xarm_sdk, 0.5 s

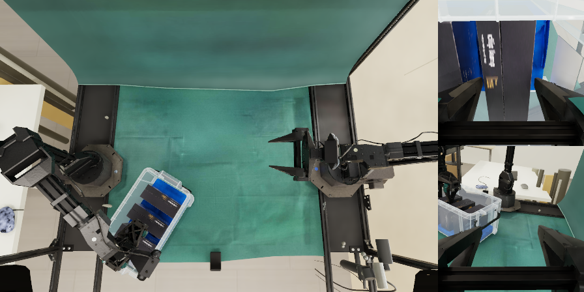R 4 -172 303, 0 100 0, 99 0 15, 65. L -253 267 115, -1 0 -100, -86 51 1, 59. Camera -167 -22 1058, 25 1 -97, 0 -100 -1
right.set_servo_cartesian([4.1, -171.8, 303.0, 91.3, -81.3, 178.5])
right.set_gripper_position(850)
left.set_servo_cartesian([-252.8, 267.0, 114.9, 179.5, -0.4, -120.8])
left.set_gripper_position(775)

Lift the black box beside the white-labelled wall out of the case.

right.set_servo_cartesian([4.1, -171.8, 303.0, 91.2, -81.3, 178.6])
left.set_servo_cartesian([-251.5, 266.3, 111.7, 179.6, 0.0, -120.6])
left.set_gripper_position(714)
